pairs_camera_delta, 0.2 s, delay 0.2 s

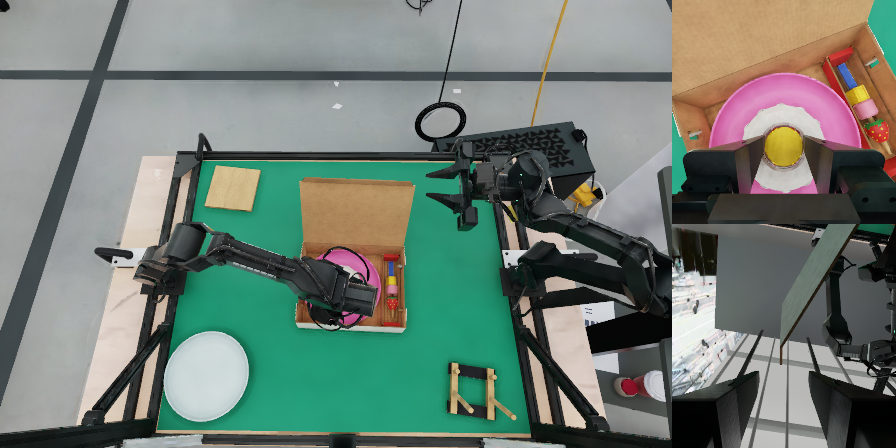R 205 -83 845, -100 -4 2, -5 97 -25, 39. L 14 131 948, 21 -1 98, 90 39 -19, 38. Camera 1012, -1 -40 -91

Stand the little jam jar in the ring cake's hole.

R: position x=+0 y=+0 z=+0 grip=+1 | L: position x=+0 y=+3 z=+6 rotation rx=+0.0 ry=+0.1 rz=-0.1 grip=-11
